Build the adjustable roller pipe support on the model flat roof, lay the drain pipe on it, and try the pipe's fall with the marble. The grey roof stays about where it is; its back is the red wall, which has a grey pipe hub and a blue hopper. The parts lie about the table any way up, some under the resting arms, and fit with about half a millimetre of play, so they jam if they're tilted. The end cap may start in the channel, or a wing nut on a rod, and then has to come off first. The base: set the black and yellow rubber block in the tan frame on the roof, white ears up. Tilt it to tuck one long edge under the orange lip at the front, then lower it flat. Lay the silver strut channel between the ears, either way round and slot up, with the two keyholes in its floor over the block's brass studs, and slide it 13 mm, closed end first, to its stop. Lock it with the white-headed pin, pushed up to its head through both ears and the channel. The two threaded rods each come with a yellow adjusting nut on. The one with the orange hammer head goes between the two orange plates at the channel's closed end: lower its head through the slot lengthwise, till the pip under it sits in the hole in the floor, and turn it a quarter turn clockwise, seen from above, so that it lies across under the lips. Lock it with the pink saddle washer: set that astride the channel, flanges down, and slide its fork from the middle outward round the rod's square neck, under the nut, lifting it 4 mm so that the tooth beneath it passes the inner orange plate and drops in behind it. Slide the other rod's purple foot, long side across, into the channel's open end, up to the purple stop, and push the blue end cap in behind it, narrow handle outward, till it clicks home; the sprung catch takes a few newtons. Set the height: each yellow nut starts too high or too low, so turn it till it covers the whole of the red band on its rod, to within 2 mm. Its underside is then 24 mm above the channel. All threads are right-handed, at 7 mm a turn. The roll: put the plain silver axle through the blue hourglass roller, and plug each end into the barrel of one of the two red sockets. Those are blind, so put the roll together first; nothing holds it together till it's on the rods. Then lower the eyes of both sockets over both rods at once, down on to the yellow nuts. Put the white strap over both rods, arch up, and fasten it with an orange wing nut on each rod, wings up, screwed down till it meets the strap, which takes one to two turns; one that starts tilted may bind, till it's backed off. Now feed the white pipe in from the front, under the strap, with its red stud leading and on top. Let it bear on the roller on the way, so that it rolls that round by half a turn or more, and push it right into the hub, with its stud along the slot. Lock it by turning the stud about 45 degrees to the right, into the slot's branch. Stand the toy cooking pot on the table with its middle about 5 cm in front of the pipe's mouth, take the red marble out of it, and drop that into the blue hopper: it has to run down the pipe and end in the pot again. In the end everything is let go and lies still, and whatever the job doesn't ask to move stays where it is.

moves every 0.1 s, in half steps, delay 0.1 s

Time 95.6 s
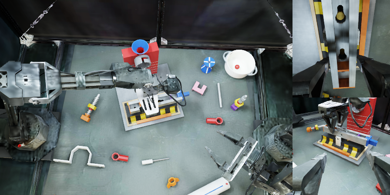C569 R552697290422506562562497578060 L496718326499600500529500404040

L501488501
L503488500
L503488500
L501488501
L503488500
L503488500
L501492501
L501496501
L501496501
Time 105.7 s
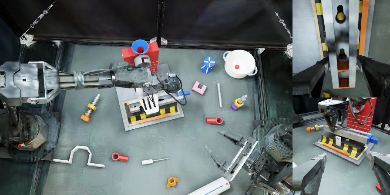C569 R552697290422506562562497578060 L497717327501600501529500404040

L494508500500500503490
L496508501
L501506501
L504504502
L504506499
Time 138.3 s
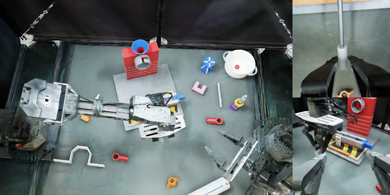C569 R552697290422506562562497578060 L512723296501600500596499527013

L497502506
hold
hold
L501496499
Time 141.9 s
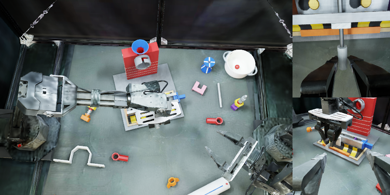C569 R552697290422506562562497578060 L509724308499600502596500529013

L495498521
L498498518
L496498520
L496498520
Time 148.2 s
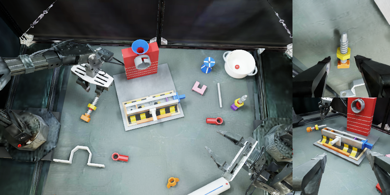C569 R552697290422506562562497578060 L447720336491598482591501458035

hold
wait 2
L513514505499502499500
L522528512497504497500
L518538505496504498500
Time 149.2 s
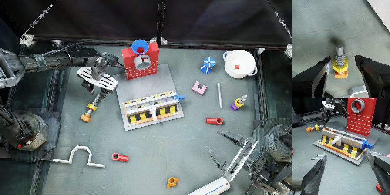C569 R552697290422506562562497578060 L450728336489597479590501457035

L492520491
L490520492
L493516493
L492516494499500501500
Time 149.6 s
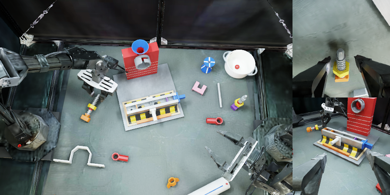C569 R552697290422506562562497578060 L449731336489597479590501457035

L489518491
L490516492
L492510494
L493504495
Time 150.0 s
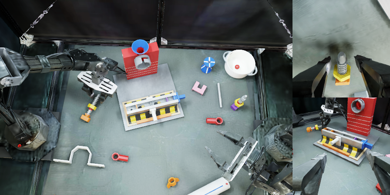C569 R552697290422506562562497578060 L448733335488597478590501457035

L496502496
L496502496
L496502496
L494502497
hold
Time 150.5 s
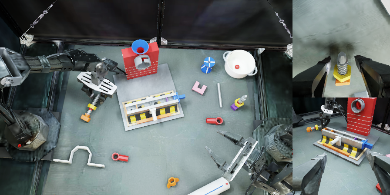C569 R552697290422506562562497578060 L448734334488597478590501457035

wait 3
L503498503
L503500506
L504500504
L504500504
L504498504
L504498504
L504498504
L504498504
L504498504
hold
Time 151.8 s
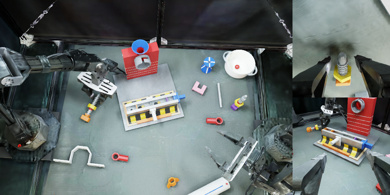C569 R552697290422506562562497578060 L448734335488597478590501456035

hold
L500500500499500501464
L500500500499500501464
L499500501499500501479
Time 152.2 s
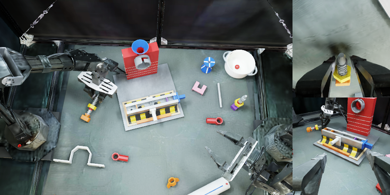C569 R552697290422506562562497578060 L448734335488597478590501456016

L500500500500500500485
L500500500500500500485
L499500501500500500485
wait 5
L507472496506500500490
L515446489510498499490
L527430489523494498490
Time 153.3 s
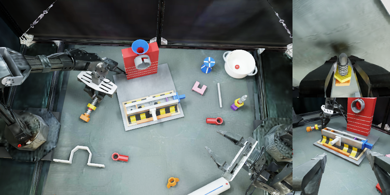C569 R552697290422506562562497578060 L448731335487597479590503457016

L534428490531490499490
L539434489537488499490
L539438492538488498490
L541442492541488498490
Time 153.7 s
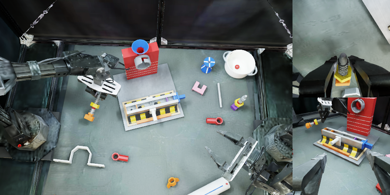C569 R552697290422506562562497578060 L454720333487599498594511467016

L543442494543486496490
L541448492543488499490
L543454494542488502490
L541454495544488501490
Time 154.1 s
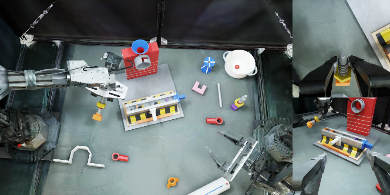C569 R552697290422506562562497578060 L461711332486597522596518481016

L543456494543488499490
L540454493544488498490
L537454493545488497490
L536454492545490497490
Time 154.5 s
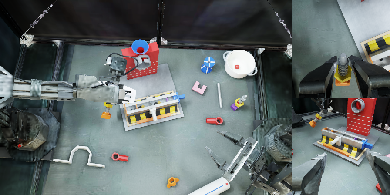C569 R552697290422506562562497578060 L468704330484588544598520495016

L537454491544490495490
L534458490544488495490
L533460492544488492490
L532464490544490492490
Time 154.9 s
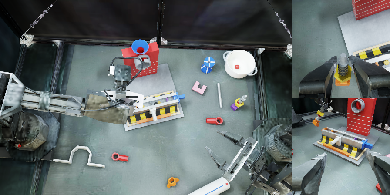C569 R552697290422506562562497578060 L474698328482575564598517508016

L532464487546490494490
L532466485546488494490
L530470486546488494490
L531474483546490491490
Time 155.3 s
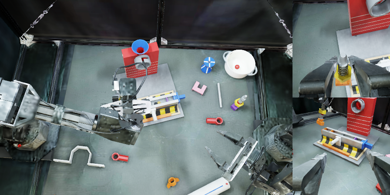C569 R552697290422506562562497578060 L479693326479557580598510519016

L532478482544492489490
L528492486537494491490
L520504493526496493490
L514508498519496494490
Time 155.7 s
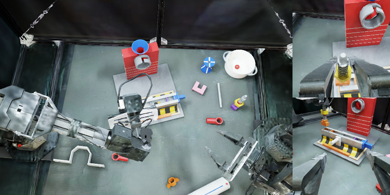C569 R552697290422506562562497578060 L483693324477541588597501525016

L510508499513498496490
L506506497509500498490
L503506497
L503508497
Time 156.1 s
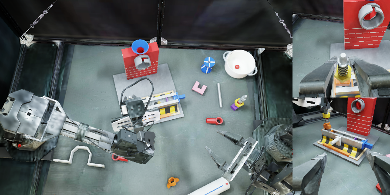C569 R552697290422506562562497578060 L484696324475537590596498527016

L500508497
L500504497
hold
L497498497
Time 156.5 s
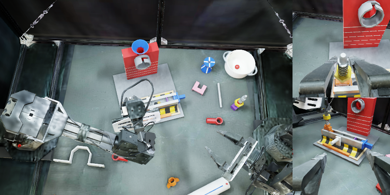C569 R552697290422506562562497578060 L485697325476537590596497527016

L499496496
L497498497
L500496497
L499496499
hold
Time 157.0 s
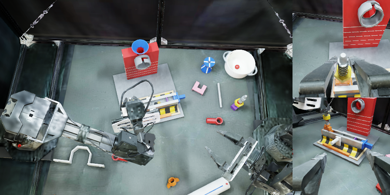C569 R552697290422506562562497578060 L484697324476536590596497526016

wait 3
L498494507497500497490
L498492513493500493490
L499494511492502494490
L498498507490502495490
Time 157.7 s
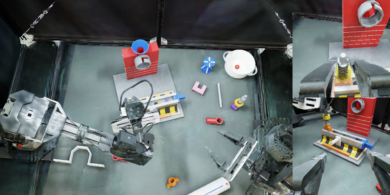C569 R552697290422506562562497578060 L484697324478537590597497525016

L496502504493500498490
L497502506
L498504504
L497508506
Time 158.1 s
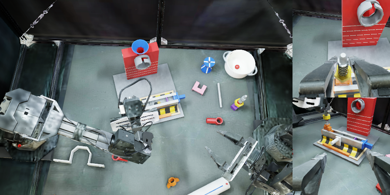C569 R552697290422506562562497578060 L484697325479539590597496525016

L498508504
L497506503
L496506504
L497508503
L497506503
L497506503
L497506506
L498504504
L500504503
L500504503
L498506504
L500504503
L501502501500496503490
L501498501
L503498500499494501490
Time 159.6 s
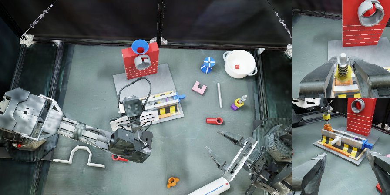C569 R552697290422506562562497578060 L484697325478540589596496526016

L503500500
L501498501
L503500500
L503500500
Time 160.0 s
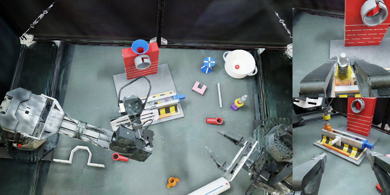C569 R552697290422506562562497578060 L483698325476541588596497528016

hold
L503502500
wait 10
L496500501501500501490
L493504501501500504490
L493508501
L496512501
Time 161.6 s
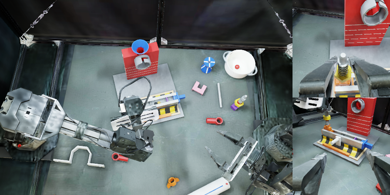C569 R552697290422506562562497578060 L483698325476540588596497528016

L494516503
L496520501
L494522503
L496522501
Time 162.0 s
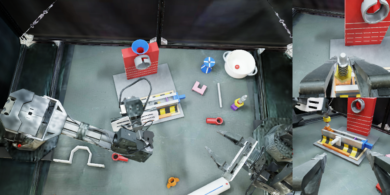C569 R552697290422506562562497578060 L483701325476539589596498527016

L493518501
L493516501
L499512499500500500490
L500500500
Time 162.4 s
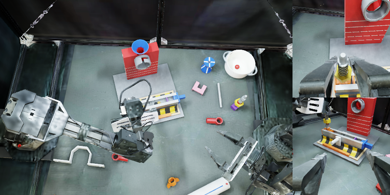C569 R552697290422506562562497578060 L483702325476539589596498527016

L500500500
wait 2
L503500500
L507498499500500497490
L506500500
L503504500
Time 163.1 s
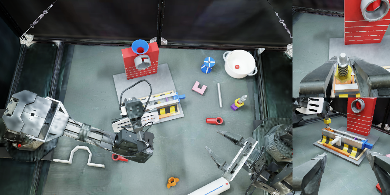C569 R552697290422506562562497578060 L484702325476539589596497527016

L503504500
L503506500497498497490
L501504501499498499490
L499506501
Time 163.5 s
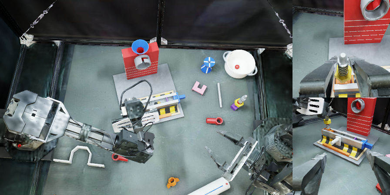C569 R552697290422506562562497578060 L484702325476539589596497527016

L499506501
L499504501
L499506501
L499504501
L499506501
L497504503
L500500500
L500500500
L500496500
hold
L500498500500500500520
L500498500500500500520
L500498500500500500515
hold
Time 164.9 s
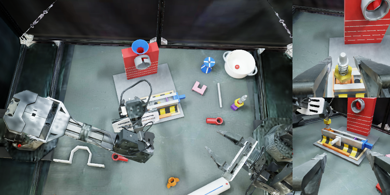C569 R552697290422506562562497578060 L484702325475539589596497528034

hold
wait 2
L500468497
L499438499500500497500
L501422499
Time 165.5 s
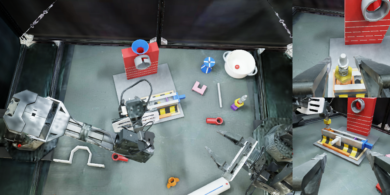C569 R552697290422506562562497578060 L484699325475539589596498528034

L501422499497502494500
L506440503496504496500
L508456509493506495500
L502480514484510501500
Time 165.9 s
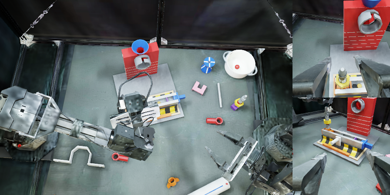C569 R552697290422506562562497578060 L484690325477541588596497526034

L498498521477512505500
L493510522469514507500
L492512518464514505500
L495506510462514502500
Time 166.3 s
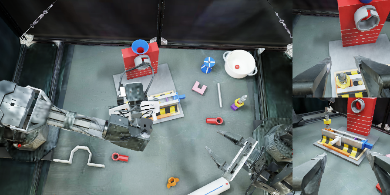C569 R552697290422506562562497578060 L484690329482555582598505518034

L497498506459514499500
L503494503459514499500
L508490503459516497500
L510492502459516497500
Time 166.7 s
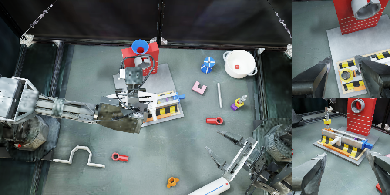C569 R552697290422506562562497578060 L484691330487573567599510508034

L508494503461514495500
L509492498461514495500
L507488493459514494500
L506478483459514494500
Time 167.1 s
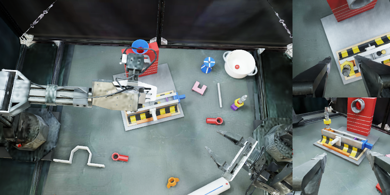C569 R552697290422506562562497578060 L484691330492588547599511496034

L507472478459514491500
L506474473459514491500
L506478471458516489500
L501496475459516491500
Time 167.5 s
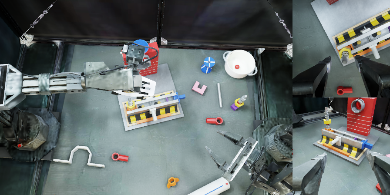C569 R552697290422506562562497578060 L484688326498597525599506485034

L500514479461514492500
L501534483468512497500
L502546487475508499500
L502544490482506501500
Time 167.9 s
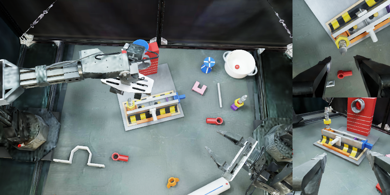C569 R552697290422506562562497578060 L484692323501600505597500476034

L502544493489504502500
L500538494493502501500
L499536496
L500530497
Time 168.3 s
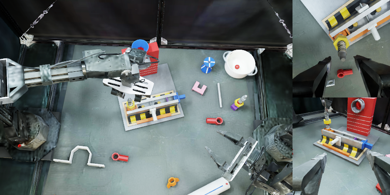C569 R552697290422506562562497578060 L484697323501600501597499475034

L500528497
L503526497
L501526499
L503526497
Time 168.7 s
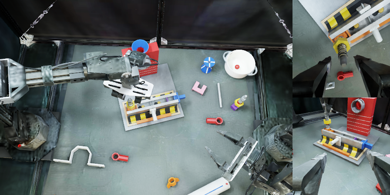C569 R552697290422506562562497578060 L484700323501600500597499475034

L503522497
L500516497
L500512497
L500510497
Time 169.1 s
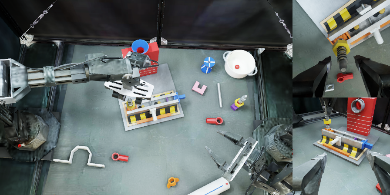C569 R552697290422506562562497578060 L484702323501600500597499475034

L500510497
L501508499
L500506497
hold
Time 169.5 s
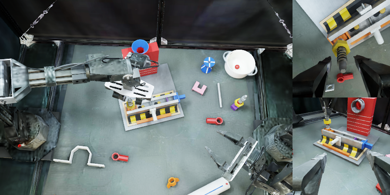C569 R552697290422506562562497578060 L485703323501600500597499475034

hold
hold
hold
L500500500500500500465
L500500500500500500465
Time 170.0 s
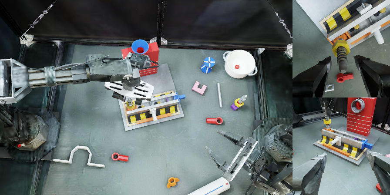C569 R552697290422506562562497578060 L485703322501600500597499475027

L500502500499500501480
L500500500500500500485
L500500503500500500485
L500500500500500500485
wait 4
L500500500500532500490
L499500499500566500490
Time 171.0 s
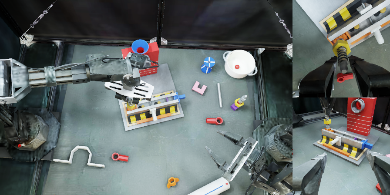C569 R552697290422506562562497578060 L484703323501600499595499469016

L501500499500584500490
L503500500501586499490
L503500500501588499490
L504500499501588499490
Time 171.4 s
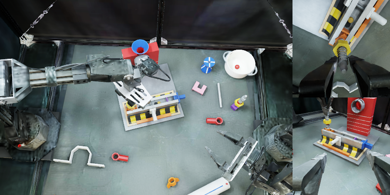C569 R552697290422506562562497578060 L484703323501600499564499423016

L504500499501588499490
L503500500503588500490
L503502500503586500490
L503502500501588499490
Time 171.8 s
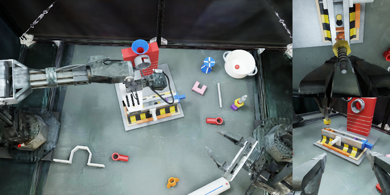C569 R552697290422506562562497578060 L485703324500600499512499401016

L503500500501588499490
L501502499501588499490
L501502499501554499490
L501502499501522499490
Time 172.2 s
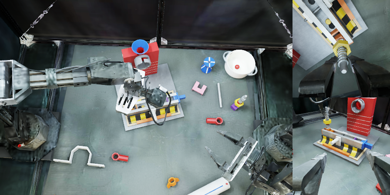C569 R552697290422506562562497578060 L485703324500600500464500407016

L500500500500500500490
L500500500500500500490
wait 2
R494502514490510498500 L499500499500500500514
R487504525480520499500 L500500500500500500513
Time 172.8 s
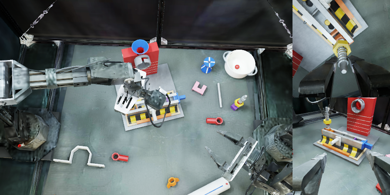C569 R552697291422507563563498578060 L485703324500600500462500407017

R491508538476530497500 L499470499500500500510
R495514542478532496500 L500438497
R499510528486522496500 L504442499
R500512530483522496500 L510434499502500493500
